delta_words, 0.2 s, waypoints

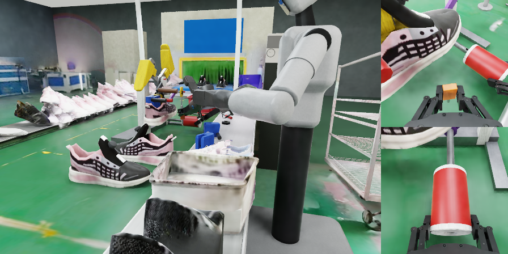R 44 299 1274, -77 57 27, 33 0 95, 56. L -33 235 1157, -38 42 82, 91 -1 42, 20. Camera 328, 0 25 97, 100 -1 0

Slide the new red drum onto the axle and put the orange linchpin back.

R left 8 away 5 tipaway 0 close 40 L right 0 close 20
